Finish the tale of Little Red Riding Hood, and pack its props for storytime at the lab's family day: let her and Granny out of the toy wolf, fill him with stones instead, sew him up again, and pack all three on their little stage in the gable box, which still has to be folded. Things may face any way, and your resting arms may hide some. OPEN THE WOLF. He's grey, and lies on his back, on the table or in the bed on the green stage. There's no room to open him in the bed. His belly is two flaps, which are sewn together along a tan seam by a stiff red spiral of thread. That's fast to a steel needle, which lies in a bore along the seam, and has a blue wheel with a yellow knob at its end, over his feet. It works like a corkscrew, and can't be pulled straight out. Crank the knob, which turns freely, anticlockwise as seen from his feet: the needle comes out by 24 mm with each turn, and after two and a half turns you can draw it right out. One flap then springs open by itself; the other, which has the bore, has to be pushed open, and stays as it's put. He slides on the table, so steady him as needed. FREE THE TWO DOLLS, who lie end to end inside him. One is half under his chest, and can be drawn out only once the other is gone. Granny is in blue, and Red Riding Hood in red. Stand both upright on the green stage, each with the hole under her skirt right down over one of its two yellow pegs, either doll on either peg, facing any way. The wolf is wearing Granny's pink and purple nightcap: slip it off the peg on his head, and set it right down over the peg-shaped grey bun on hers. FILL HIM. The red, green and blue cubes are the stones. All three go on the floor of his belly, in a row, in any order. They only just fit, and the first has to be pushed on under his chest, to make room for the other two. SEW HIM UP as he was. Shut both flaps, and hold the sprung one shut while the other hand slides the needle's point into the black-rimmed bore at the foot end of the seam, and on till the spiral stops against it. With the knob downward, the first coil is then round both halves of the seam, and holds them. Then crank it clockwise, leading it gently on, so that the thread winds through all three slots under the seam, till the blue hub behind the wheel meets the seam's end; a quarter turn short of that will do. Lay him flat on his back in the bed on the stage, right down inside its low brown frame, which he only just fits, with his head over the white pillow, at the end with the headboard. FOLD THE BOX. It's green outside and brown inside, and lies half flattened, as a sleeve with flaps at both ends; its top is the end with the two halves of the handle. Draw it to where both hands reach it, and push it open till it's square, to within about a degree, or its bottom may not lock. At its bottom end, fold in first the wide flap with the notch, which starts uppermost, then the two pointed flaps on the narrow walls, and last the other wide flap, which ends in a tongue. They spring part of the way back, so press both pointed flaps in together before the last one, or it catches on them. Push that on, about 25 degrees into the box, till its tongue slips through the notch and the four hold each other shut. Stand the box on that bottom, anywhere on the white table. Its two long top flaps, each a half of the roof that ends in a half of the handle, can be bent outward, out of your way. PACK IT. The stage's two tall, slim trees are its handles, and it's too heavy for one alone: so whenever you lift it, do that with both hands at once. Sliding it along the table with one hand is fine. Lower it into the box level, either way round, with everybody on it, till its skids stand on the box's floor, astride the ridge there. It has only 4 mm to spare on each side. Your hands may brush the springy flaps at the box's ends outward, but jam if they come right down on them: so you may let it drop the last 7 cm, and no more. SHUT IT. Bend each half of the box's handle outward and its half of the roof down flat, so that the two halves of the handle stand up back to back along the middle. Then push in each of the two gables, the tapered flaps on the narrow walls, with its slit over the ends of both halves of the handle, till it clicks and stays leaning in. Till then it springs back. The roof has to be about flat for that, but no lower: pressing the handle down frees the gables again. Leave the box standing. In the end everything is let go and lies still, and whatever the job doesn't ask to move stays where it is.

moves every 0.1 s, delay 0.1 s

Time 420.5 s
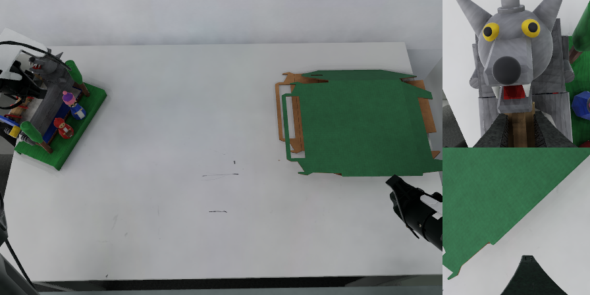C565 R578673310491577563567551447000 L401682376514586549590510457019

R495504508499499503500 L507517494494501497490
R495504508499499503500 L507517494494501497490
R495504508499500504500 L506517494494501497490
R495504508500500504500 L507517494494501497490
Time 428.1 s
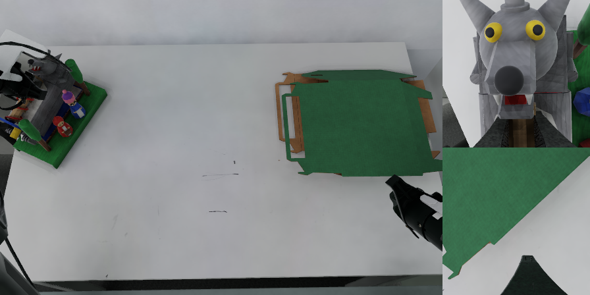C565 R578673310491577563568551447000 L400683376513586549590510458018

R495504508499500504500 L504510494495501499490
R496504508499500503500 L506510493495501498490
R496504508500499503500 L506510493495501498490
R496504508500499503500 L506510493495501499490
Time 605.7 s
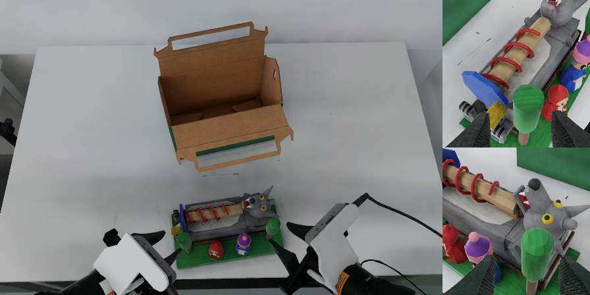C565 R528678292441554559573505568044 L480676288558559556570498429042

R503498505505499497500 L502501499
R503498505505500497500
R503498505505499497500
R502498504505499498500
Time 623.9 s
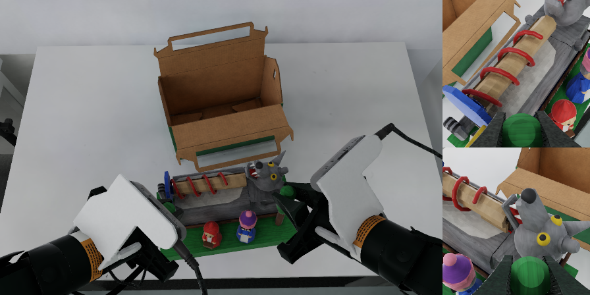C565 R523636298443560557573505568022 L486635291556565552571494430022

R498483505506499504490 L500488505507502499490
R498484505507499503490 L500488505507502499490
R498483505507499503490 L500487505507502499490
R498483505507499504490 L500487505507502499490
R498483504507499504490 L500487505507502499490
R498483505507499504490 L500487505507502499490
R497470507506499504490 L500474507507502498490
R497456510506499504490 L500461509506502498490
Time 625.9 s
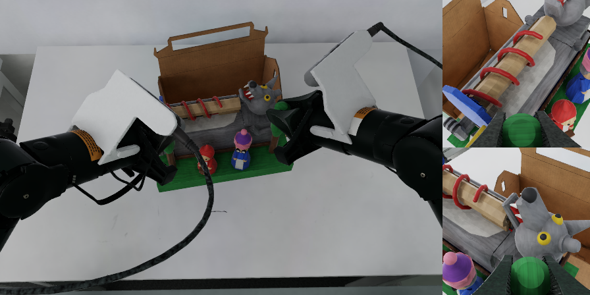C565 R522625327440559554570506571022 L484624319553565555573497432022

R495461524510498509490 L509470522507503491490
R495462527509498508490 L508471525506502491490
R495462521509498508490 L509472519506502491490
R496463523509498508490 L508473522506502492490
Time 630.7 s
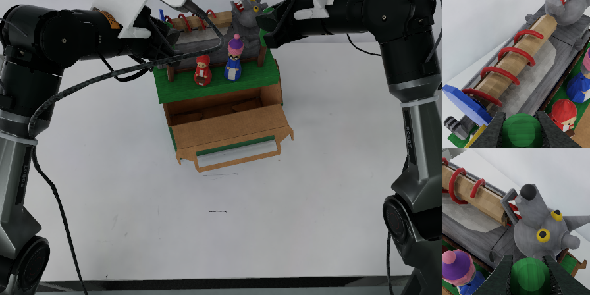C565 R520626368439561550567508574022 L483623358546567558577501437022

R502455484512499505490 L505473487506502493490
R502455483512499505490 L506474487505502493490
R502455484512499505490 L506475489505502493490
R503455484512499505490 L506475489505503493490
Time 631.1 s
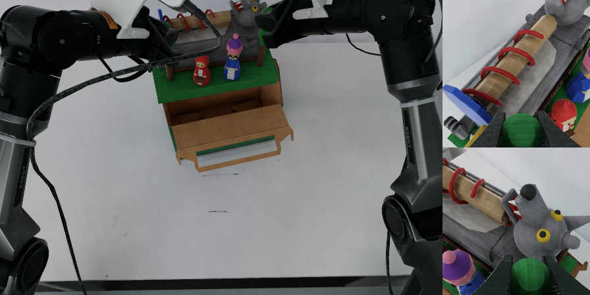C565 R519626368439561550567507574022 L482623358546567558578501437022

R503455484512499505490 L506475489505502493490
R503455484512499505490 L506475489505502494490
R503456484512499505490 L507475489505502494490
R503455484512499505490 L507475489505502493490
R503459486511499505490 L506477489505502493490
R503461487511499505490 L506478490504502494490
R503462487511499505490 L506479491504502494490
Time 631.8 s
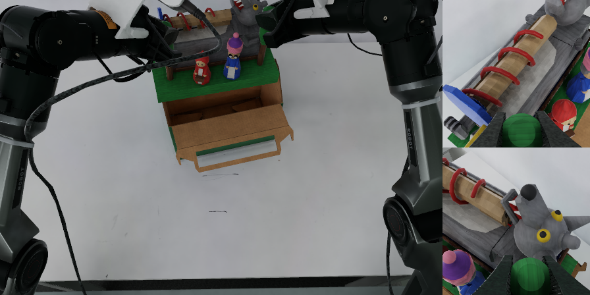C565 R520625367439560551567507574022 L483622357547566559577502437022

R503462487511499505490 L506479491504502494490
R502463488510499505490 L506480491504502494490
R502463489511499505490 L506480492504502494490
R502463489511499505490 L505480492504502494490
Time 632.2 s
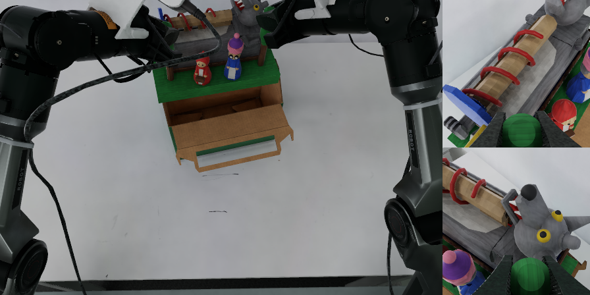C565 R520624367439561551567507574022 L483622357547566558577501436022

R502463489511499505490 L505480492504502494490
R502463489511499505490 L505480492504502494490
R502463489511499505490 L505480492504502494490
R501463489511499505490 L505480492504501494490
R501463489511499505490 L505482493504501494490
R501468492509499504490 L504485495503500495490
R500472494508499504490 L504488497502500496490
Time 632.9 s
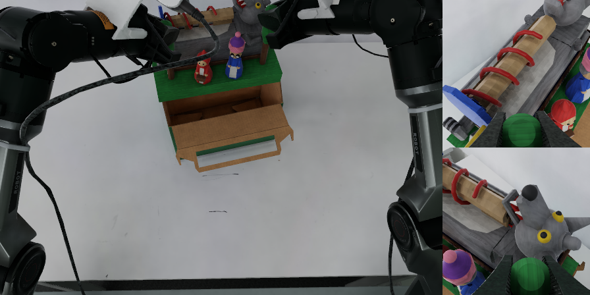C565 R520622365438559552567505574022 L483619356549565559576502435022

R500474495507499504490 L504490498501500496490
R500477495506499504490 L504492497501500496490
R500479495506500504490 L504494497500500496490
R500481494505500504490 L504495497499500496490
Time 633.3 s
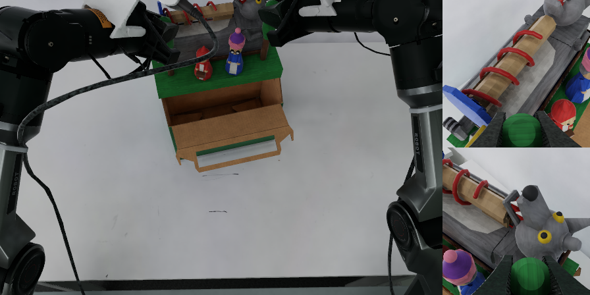C565 R520620365438558553567503574022 L483618356549563560576503435022

R500481495505500504490 L504495497499500496490
R500480495505500504490 L504495497500500496490
R500480495505500504490 L504495497500500496490
R500480495505500504490 L504495497500500496490
R500480495505500504490 L504495498500500496490
R500480495505500504490 L504495498500500496490
R500481495505500504490 L504495498500500496490
R500482496505500504490 L504495498500500496490
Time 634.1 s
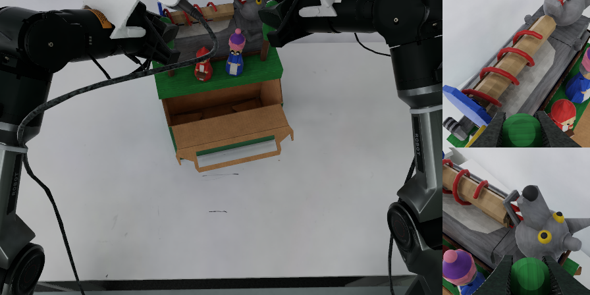C565 R520620365438558553567503575022 L483618356549563560576503435022

R500484497504500504490 L503496498500500496490
R499486498503500504490 L503498499499499497490
R499488499503500504490 L502499500
R498489499503500504490 L502499500
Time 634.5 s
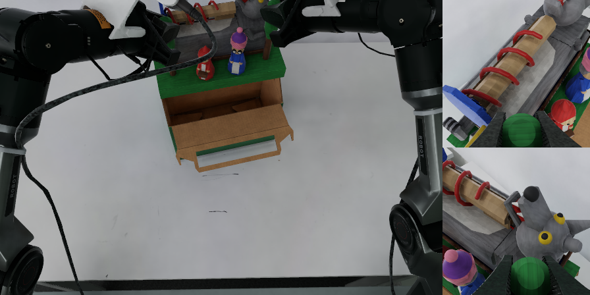C565 R521618364438557554566502575022 L484617355550562560576502435022

R498489499502500504490 L502499500
R498489499502501504490 L501499500
R498489499502501504490
R498489499502501504490
R498489499502501504490
R498489499502501504490
R498489499502501504490
R498490499502501503490
R498490500502500503490
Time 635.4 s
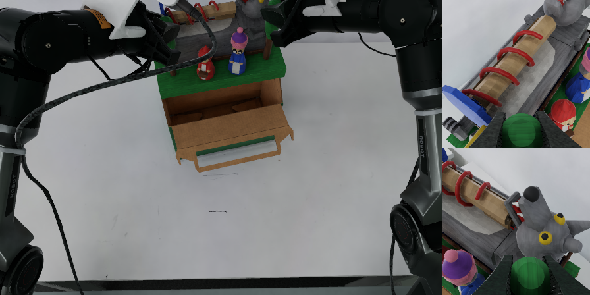C565 R521618364437556554566502575022 L484617355551562560576502435022

R498491500502500503490
R498492500502500503490
R498494500501501503490
R498494500501501503490
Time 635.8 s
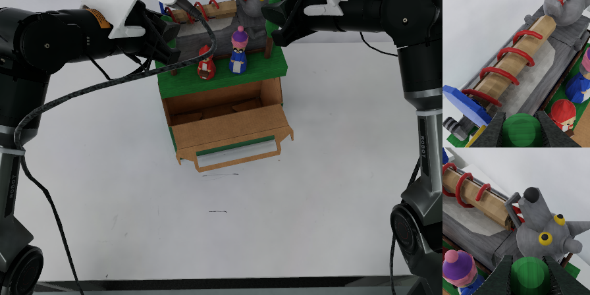C565 R521617364437556554566501575022 L484616355551561560576501435022

R498495500
R497495500
R497495501
R497495501
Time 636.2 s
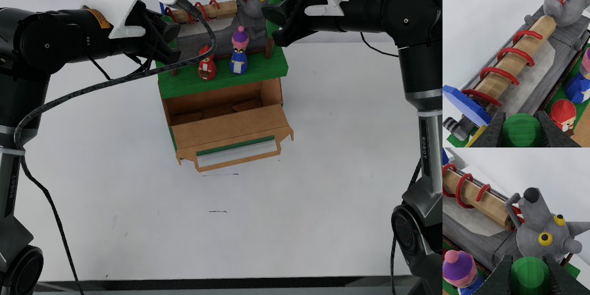C565 R521617364437555554566501575022 L484616355551561560576501435022

R497495501
R496504502 L500510502
R496513504500500502490 L501520504499499499490
R496520506 L501527506
R496522507500499502490 L502529507499499498490
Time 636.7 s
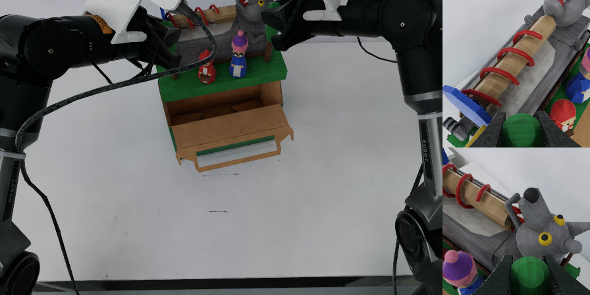C565 R521620364437556553565502576022 L484620355551562560576500435022

R496520505 L502527506
R496518503 L501524504
R496508500 L501514502
R496505499 L501512501
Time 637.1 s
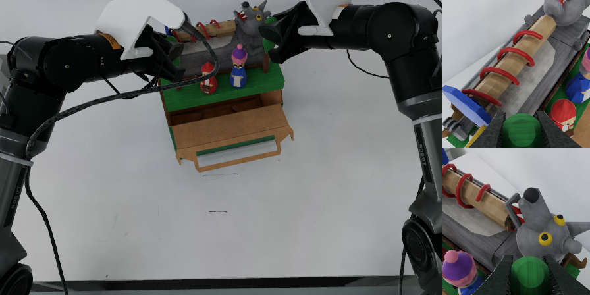C565 R521630366437557552565502576022 L484629356551562559577499436022

R496504499 L501511501
R496506498 L501512501
R495503498 L501509500
R495502498 L501507500
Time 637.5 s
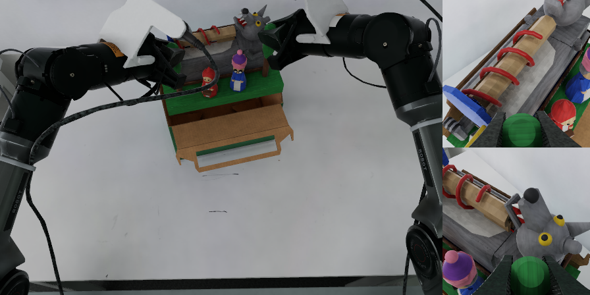C565 R521633366436556553565501576022 L484633356551562560577499436022

R495502498 L501507500
R495503498 L501508500
R495504498 L502509500
R495504497499499502490 L502509500
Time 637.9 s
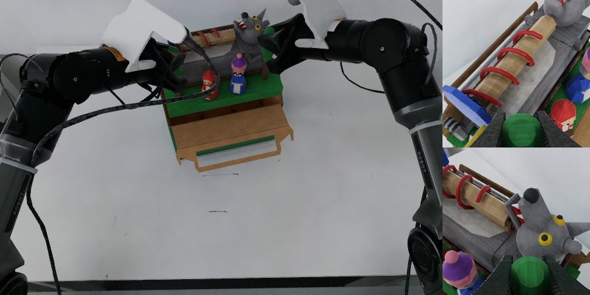C565 R521636366436556553565501576022 L484636357551562560577499436022

R495501497 L502506500
R495499497 L502504500
R495497497 L502502499
R495497496 L502502499
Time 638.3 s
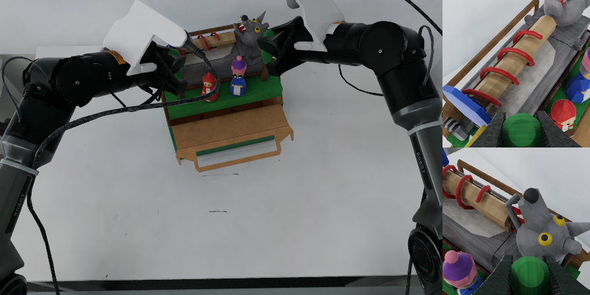C565 R521637367436556553565501576022 L484637357551561560577499436022

R495497496 L501502499
R495497496 L501502499
R495497496 L502502499
R495497496 L502502499
R495497496 L501502499
R496497497 L501502499
R496498497 L502502499
R496498497 L502502500
R496498497 L502502500
R496498497 L502502500
R496498497 L501502500
R496498497 L502502500
R496498497 L501502500
R496498497 L501502500
R496498497 L501502500
R497499497 L501502500
R498499498 L501502500
R498499498 L501502500
R498499498 L501502500
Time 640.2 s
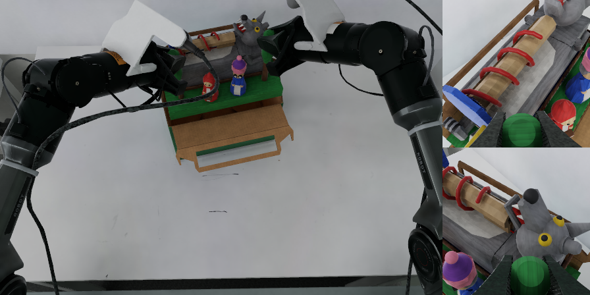C565 R521637367436556553564501576022 L484637357551561560577498436022

R499499498
R499499498
R498499498
R498502498 L501503500500501502490
R498505498499501503490 L501505501
R499505499499501503490 L501504501
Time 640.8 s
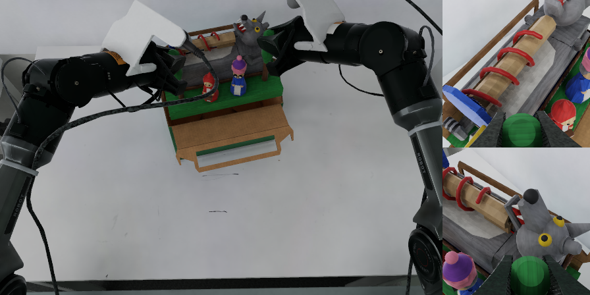C565 R521637367436555553565501576022 L484637357552561560577498436022

R498503499 L501503501
R498501499 L501502500
R498500499
R498500499
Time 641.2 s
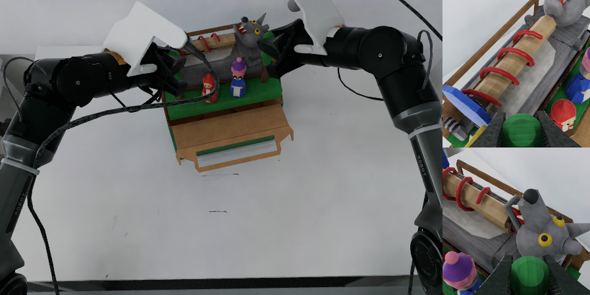C565 R521638367436554554565502576022 L484638357551562560577499436022

R498500499
R498500499
R498500499
R498504499 L500506501
R498509498 L499510501
R498512498 L499513501
R498512498 L499514501
R498512498 L499514501
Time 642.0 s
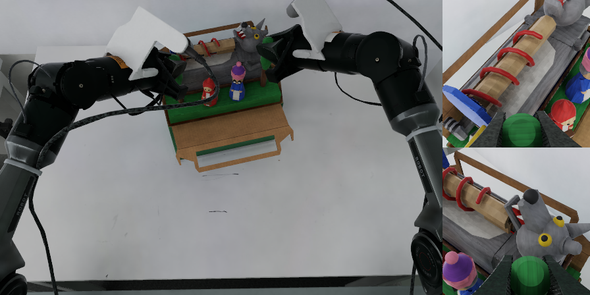C565 R521642367436555553565503576022 L484642357551562559576498436022

R497512498 L499514501
R497516497499499500490 L500517500
R497519496 L500520499
R497522496 L500523499
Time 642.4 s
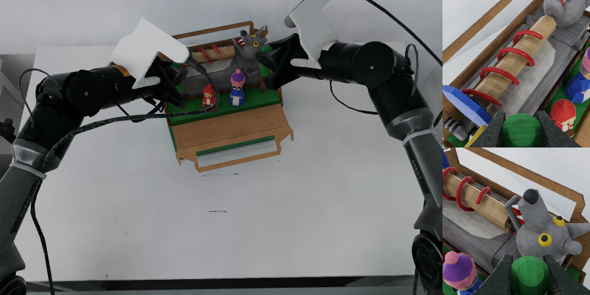C565 R521648367436555554565502576022 L484647357551562559576498436022

R497524495 L500524499
R496524495498498500490 L500524499500501501490
R496524494498497500490 L501524499
R495524493498497500490 L501524498
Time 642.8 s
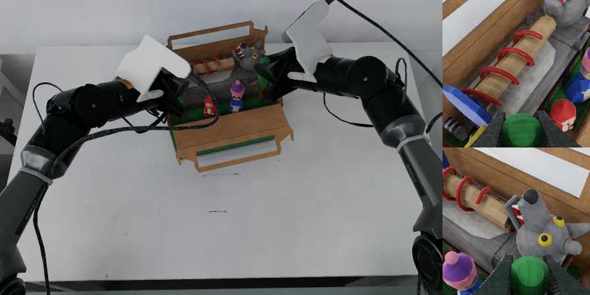C565 R521656366436555554565502576022 L484655357551562559576498436022

R495526493497496500490 L501527498
R494528492496496500490 L502529497498502501490
R493529491496495501490 L502529497498502501490
R493522491496495501490 L502522497498502501490
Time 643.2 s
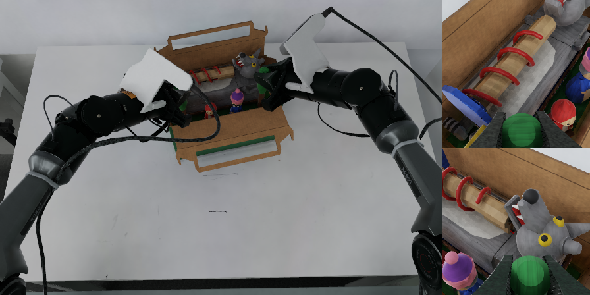C565 R521663366436554554565501576022 L484663356551561560577499436022

R492520490496495501490 L503521496497503500490
R492519489495494501490 L503520495497503500490
R491519489495494501490 L504521494497503500490
R490516488495493501490 L503517494496503500490
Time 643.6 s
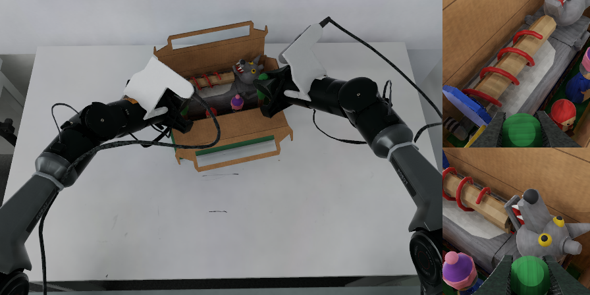C565 R521668366436554555566501576022 L484668357551561560576500435022

R490515488495493501490 L504516493496503500490
R490514487495493501490 L505515493496504500490
R490514486494493502490 L505517492496504500490
R489515486494492502490 L506517492496504500490
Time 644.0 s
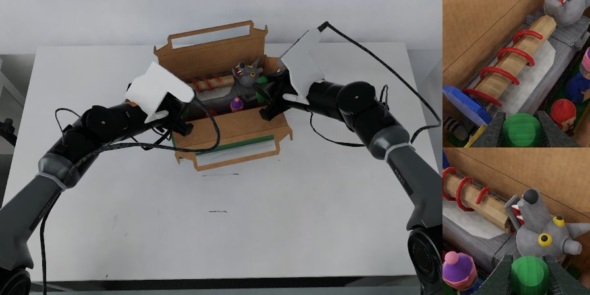C565 R521670366436553555566501575022 L484670357551561560576500435022

R489516486494492502490 L506518491495504500490
R488515485494492502490 L506517491495504500490
R489512485494492502490 L506514491495504500490
R489509485494492502490 L505511491496504499490
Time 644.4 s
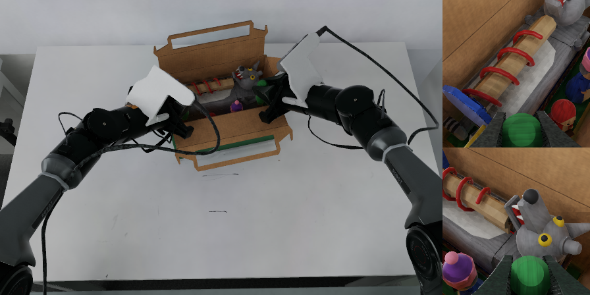C565 R521673366436553555566501575022 L484673357551561560576500435022

R489507485494492502490 L505510491496504499490
R489507485494492502490 L506509491496504500490
R489507486494492502490 L506509491495504500490
R489507486494492502490 L506509491495504500490
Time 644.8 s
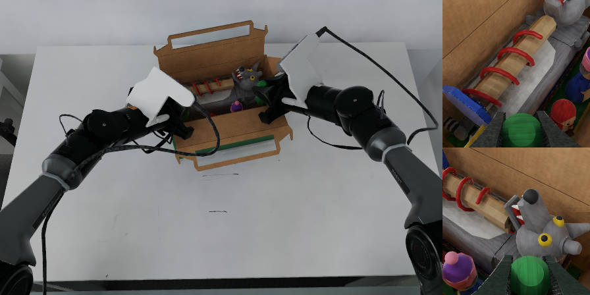C565 R521673366436553555566500575022 L484673357552561561576500435022

R489507486494492502490 L506509491495504500490
R489506486494492502490 L506508491496504500490
R489506486494492502490 L506508491496504500490
R489506486495492502490 L505508491496504500490
